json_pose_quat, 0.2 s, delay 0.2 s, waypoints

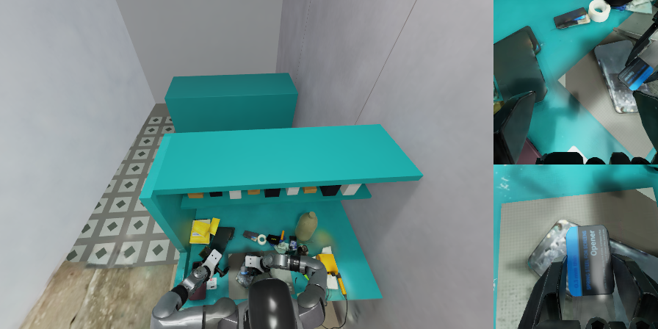R 211 48 60, 2 65 -76, 100 -7 -3, 36. L 231 167 152, 52 -52 -68, -70 -71 1, 81. Camera -60 63 1131, 67 -4 -74, -6 -100 -1
{"right": {"position": [0.211, 0.048, 0.060], "rotation": [0.246, -0.689, -0.637, -0.242], "gripper": 0.036}, "left": {"position": [0.231, 0.167, 0.152], "rotation": [0.158, 0.848, -0.345, 0.370], "gripper": 0.081}}

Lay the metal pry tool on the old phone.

{"right": {"position": [0.217, 0.059, 0.041], "rotation": [0.273, -0.577, -0.743, -0.203], "gripper": 0.025}, "left": {"position": [0.230, 0.167, 0.151], "rotation": [0.154, 0.848, -0.342, 0.373]}}
